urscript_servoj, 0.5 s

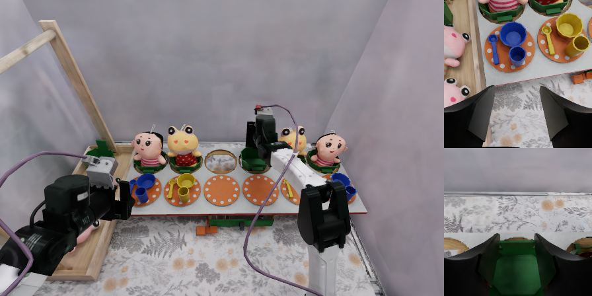R joints 14 121 103 -7 12 6, 602 -189 192, 91 0 -42, 0 -100 0, 46. L joints -14 50 58 -38 -4 -4, 272 246 258, 85 -14 -50, -16 -99 1, 64. Camera -68 -24 810, 70 -3 -71, -1 -100 3
servoj([0.2426, 2.1151, 1.8052, -0.1278, 0.2139, 0.1056]) # right
rq_move(122) # right
servoj([-0.2504, 0.8776, 1.0084, -0.6646, -0.0710, -0.0671]) # left
rq_move(72) # left

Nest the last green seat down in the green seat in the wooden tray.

servoj([0.3306, 1.9843, 1.9745, -0.4709, 0.2937, 0.1649]) # right
rq_move(255) # right
rq_move(70) # left
